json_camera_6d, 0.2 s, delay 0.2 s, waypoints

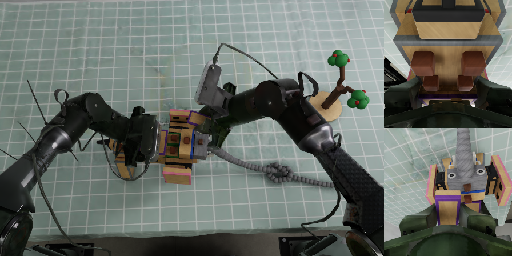R 22 -14 708, -55 17 82, -26 89 -37, 31. L -93 44 790, 52 36 78, 8 -92 38, 63. Camera 856, 0 -38 -93
{"right": {"position": [0.022, -0.014, 0.708], "rotation": [0.792, 0.413, 0.449, -0.259, 0.894, -0.365], "gripper": 0.031}, "left": {"position": [-0.093, 0.044, 0.790], "rotation": [-0.853, 0.132, 0.505, 0.079, -0.923, 0.376], "gripper": 0.063}}

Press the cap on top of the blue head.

{"right": {"position": [0.019, 0.008, 0.710], "rotation": [0.815, 0.348, 0.463, -0.179, 0.912, -0.370], "gripper": 0.000}, "left": {"position": [-0.100, 0.057, 0.805], "rotation": [-0.873, 0.119, 0.473, 0.096, -0.909, 0.405], "gripper": 0.022}}
